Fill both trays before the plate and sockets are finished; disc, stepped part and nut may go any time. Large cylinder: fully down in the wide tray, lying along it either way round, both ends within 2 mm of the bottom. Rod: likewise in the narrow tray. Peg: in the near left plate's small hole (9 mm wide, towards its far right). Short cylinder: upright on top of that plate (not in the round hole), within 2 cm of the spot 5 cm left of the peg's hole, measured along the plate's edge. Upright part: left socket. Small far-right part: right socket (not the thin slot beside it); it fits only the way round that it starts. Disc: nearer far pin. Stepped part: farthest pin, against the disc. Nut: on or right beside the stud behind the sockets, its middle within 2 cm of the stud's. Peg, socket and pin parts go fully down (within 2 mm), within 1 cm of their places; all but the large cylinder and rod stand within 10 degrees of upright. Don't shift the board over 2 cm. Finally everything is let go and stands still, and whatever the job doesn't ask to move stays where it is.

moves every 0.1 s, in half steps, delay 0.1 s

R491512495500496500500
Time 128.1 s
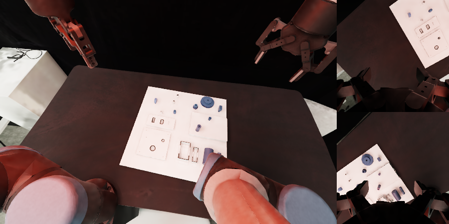C558 R572565321498600499570500428085 L447562328499600502571502430085

R467548477498488502500
R434596452495476503500
R407640421493464505500
R392668397491456505500
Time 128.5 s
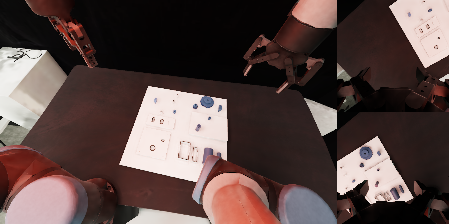C558 R562579314497600496578500438085 L447562328499600502571502430085

R391682375489452504500
R401682364489452504500
R419666365491456505500
R442632386493466505500
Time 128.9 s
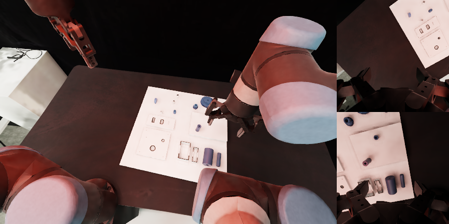C558 R544611291496599489593500464085 L447562328499600502571502430085

R465584422495478503500
R485538463498490502500
R496512489
R498504498
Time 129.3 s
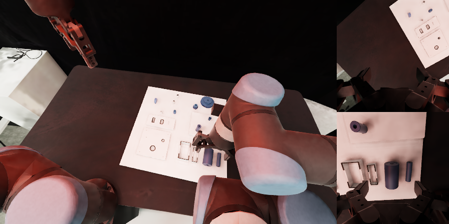C558 R540622282496599487596500473085 L447562328499600502571502430085

R499504496
R499502496
R499502496
R499504496
R501504496
R501504496
R499502496
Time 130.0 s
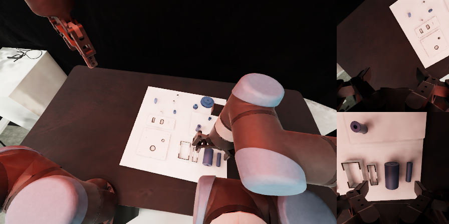C558 R540622282496599487596500473085 L447562328499600502571502430085

R499502496
R499502496
R500504498
R498502498
R499502496
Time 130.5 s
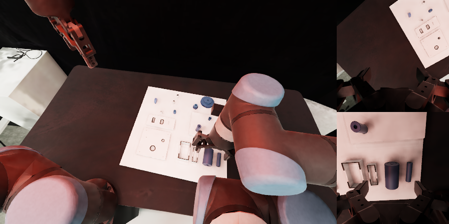C558 R540622282496599487596500473085 L447562328499600502571502430085

R499502496
R501504496
R501504496
R501504496
R499502496
R499502496
R501502496
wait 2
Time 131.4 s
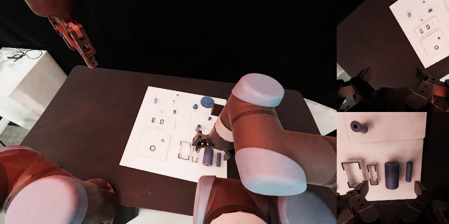C558 R540622282496599487596500473085 L447562328499600502571502430085

R498504498
R498504498
hold
hold
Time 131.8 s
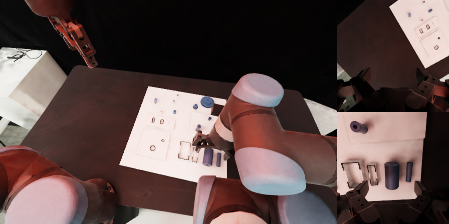C558 R540622282496599487596500473085 L447562328499600502571502430085

hold
R500504498500500500465
R500506498500500500465
R500512498500500500468
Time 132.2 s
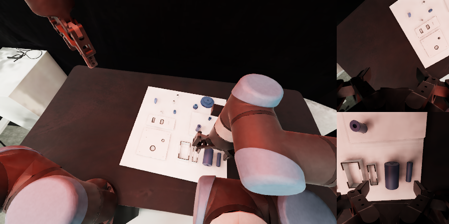C558 R540622281496599487596500473075 L447562328499600502571502430085

R500514498500500500484
R500522498
R500526498
R500526498
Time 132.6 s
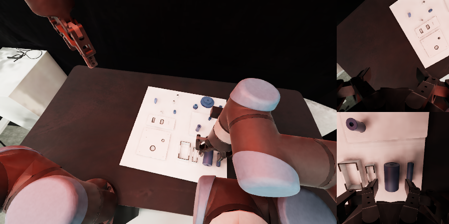C558 R540626281496599487596500473050 L447562328499600502571502430085

R500522500
R500516500
R500512500
R500508498
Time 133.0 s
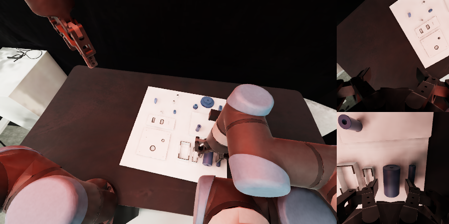C558 R540629281496599487596500473050 L447562328499600502571502430085

R500506500
R500502500498500500460
R500500500498500500460
R500498500500500500460
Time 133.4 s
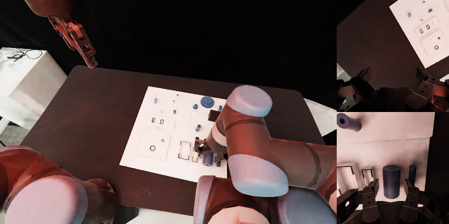C558 R540629281496599487596500473040 L447562328499600502571502430085

R500498500500500500468
R500498500500500500469
R500498500500500500469
R500490502500500500469
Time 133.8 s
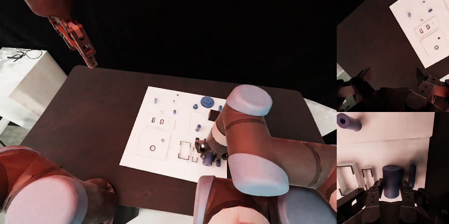C558 R540629281496599486596500473031 L447562328499600502571502430085

R500484502
R502476502
R502472500
R481454507
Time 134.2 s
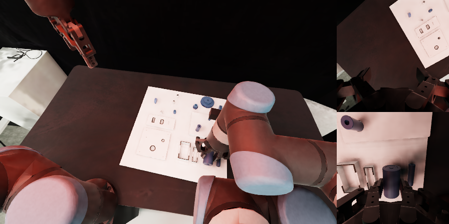C558 R540626281496599486596500473031 L447562328499600502571502430085

R462440512
R466454511
R485480504
hold
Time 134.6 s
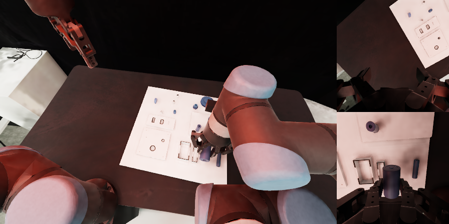C558 R535618283496599486596500473031 L447562328499600502571502430085

hold
R482502510500498500490
R440510523500492500490
R396522531500486500490
R396526521500488500490
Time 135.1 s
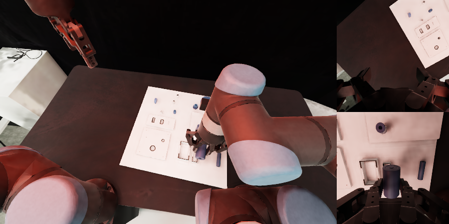C558 R526620286497599486597500477031 L447562328499600502571502430085

R440516509500494500490
R484504502
hold
hold
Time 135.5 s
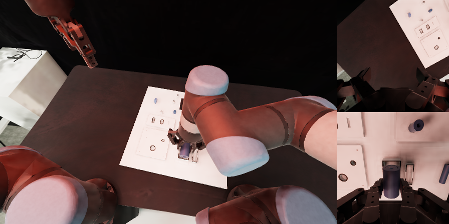C558 R518622287497599486598500479031 L447562328499600502571502430085

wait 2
R500504502496500501490
R500508502490500502490
R500510502486500502490
R500510502488500502490
R500510502494500501490
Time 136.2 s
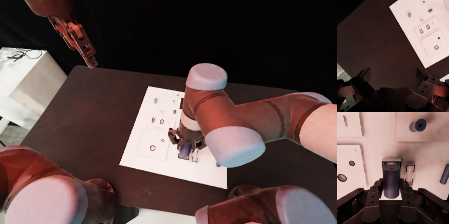C558 R518624287496598479598500479031 L447562328499600502571502430085

R500508500
R500506502
R501504504
R501504504
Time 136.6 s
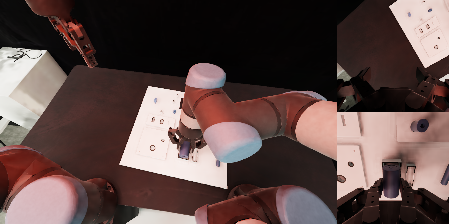C558 R518625287495598478598500479031 L447562328499600502571502430085

R501502506
R499504504
R500504502504500499490
R500506498506500499490
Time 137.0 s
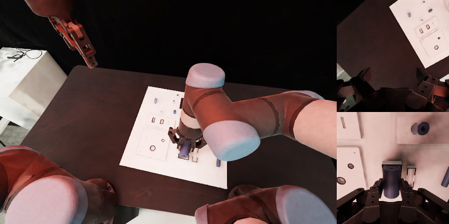C558 R518625288496598478598500479031 L447562328499600502571502430085

R500504498508500499490
R500506498506500499490
R500506498
R500506498504500499490
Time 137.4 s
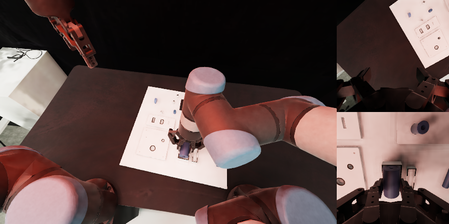C558 R518626288496598483598500479031 L447562328499600502571502430085

R500506498
R500506498504500499490
R500506498
R500506498504500499490
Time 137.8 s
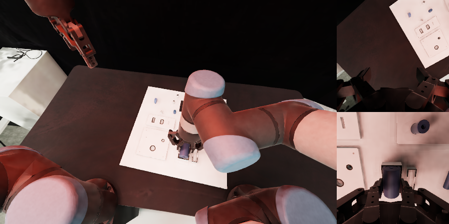C558 R518627287497599484598500479031 L447562328499600502571502430085

R500506498
R500504498
hold
hold
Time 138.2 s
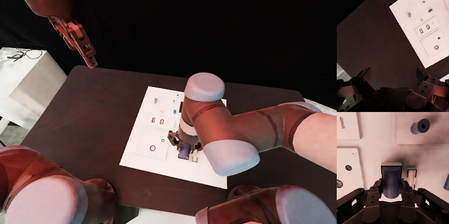C558 R518627287497599486598500479031 L447562328499600502571502430085

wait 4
R500500500500500500514
R500500500500500500514
R500500500500500500514
R500500500500500500507
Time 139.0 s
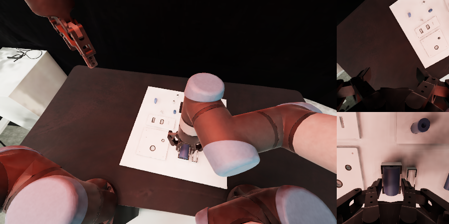C558 R518628287497599486598500479045 L447562328499600502571502430085

R500492500
R500486500
R500478500
R500474502
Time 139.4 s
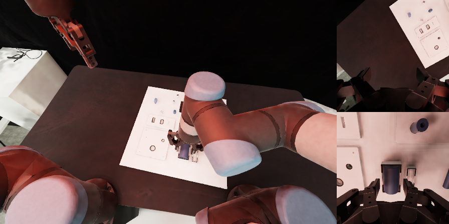C558 R519626287497599486598500479045 L447562328499600502571502430085

R519456497502500500493
R538440491502500500493
R533454495502500500494
R514478500
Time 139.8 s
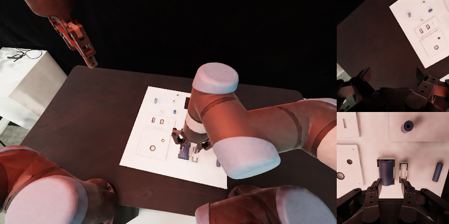C558 R522618286497599486598500479038 L447562328499600502571502430085

hold
hold
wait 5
R510502501
R535508499498502500500
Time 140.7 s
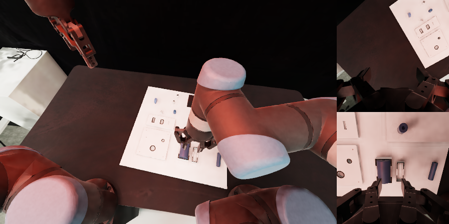C558 R524617286497599487598500479038 L447562328499600502571502430085

R565516496496504499500
R589524487494506499500
R596530478494506501500
R592534469492508501500
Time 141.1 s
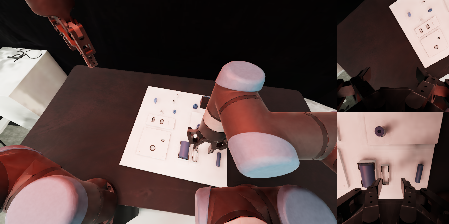C558 R535620285497599484597499477038 L447562328499600502571502430085

R578534467493508503500
R557530470493506503500
R534522477
R514512488
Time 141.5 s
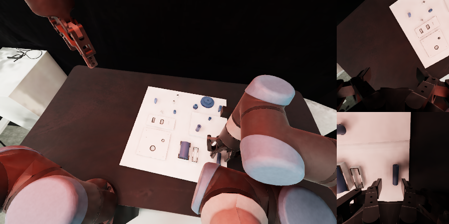C558 R549625280494598480596500473038 L447562328499600502571502430085

R503506494
hold
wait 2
R498512498500500500494
R500520498500500500494
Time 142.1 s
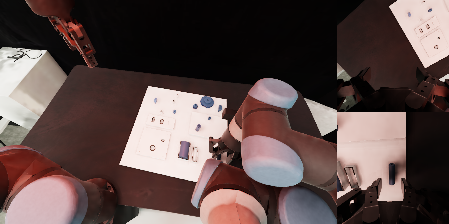C558 R550626279494598480596500473037 L447562328499600502571502430085

R500524498500500500495
R500522498
R498516498
R498514498
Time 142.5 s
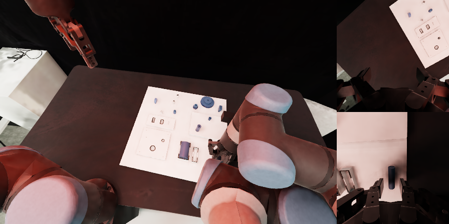C558 R550630279495598481596500473032 L447562328499600502571502430085

R500508500
R500506500
R500502500498500500469
R498502498498500500469
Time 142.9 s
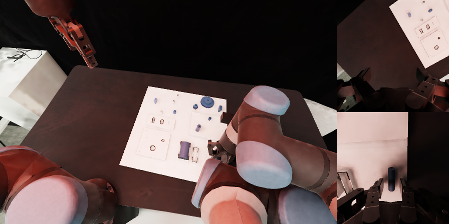C558 R550631279495598480596500473029 L447562328499600502571502430085

R500500500500500500471
R500498500500500500487
R500498502500500500487
R498498500500500502487
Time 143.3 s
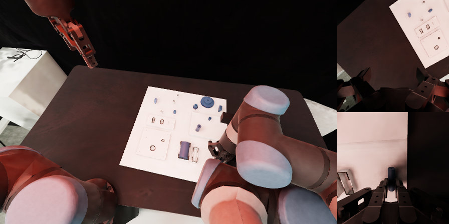C558 R550631279495598480596500473013 L447562328499600502571502430085

R500490502
R500482502
R500472502
R500468502
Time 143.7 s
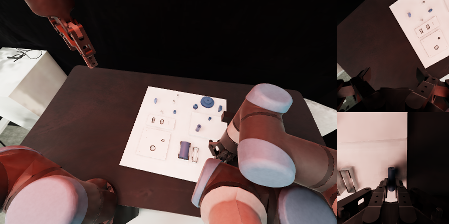C558 R550629279494598480596500473013 L447562328499600502571502430085

R481452505
R460440508
R465456507
R483480504
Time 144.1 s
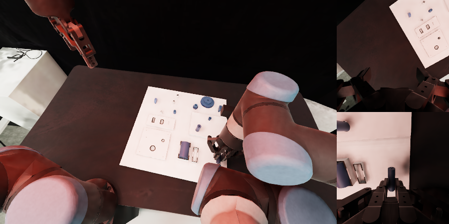C558 R546621280494598480596500473013 L447562328499600502571502430085

R500500500
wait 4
R491502503
R470508512500496500490
R440518519500492498490
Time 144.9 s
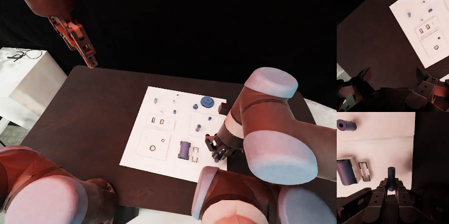C558 R543620280494598480596500473013 L447562328499600502571502430085

R418528518500490500490
R416530510500490500490
R435524502500492500490
R467512501
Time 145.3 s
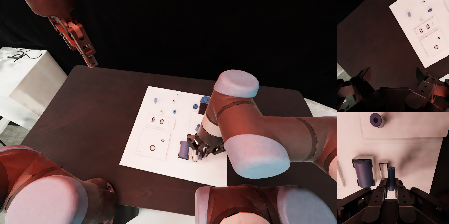C558 R531625282495598480598500478013 L447562328499600502571502430085

R491502503
R500498502
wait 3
R500504502494500501490
R498506502490500502490
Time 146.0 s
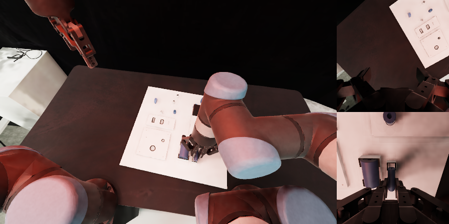C558 R528626282496598479598500480013 L447562328499600502571502430085

R498508500487500504490
R500506500490500502490
R502508502490500502490
R502506502492500501490
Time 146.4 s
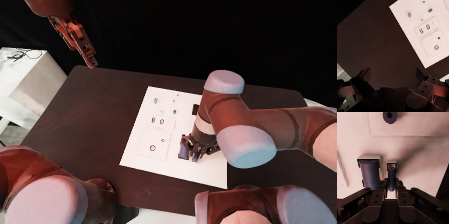C558 R528627282494596472598500480013 L447562328499600502571502430085

R500506502
R500504502
R500504502
R502504502
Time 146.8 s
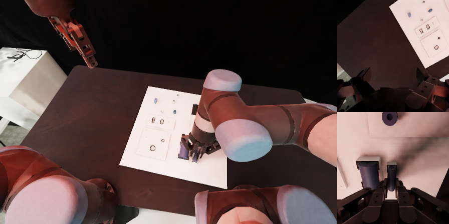C558 R528628283494595470598500480013 L447562328499600502571502430085

R502504502
R502504502
R500502502
R501502504
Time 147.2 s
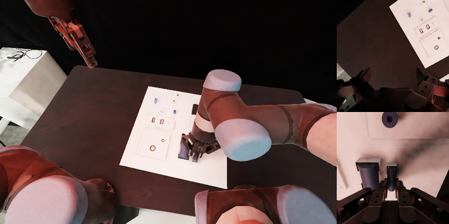C558 R528628283494595470598500480013 L447562328499600502571502430085

R502502502506500499490
R500504500510500498490
R500502500510500498490
R500502498510500498490
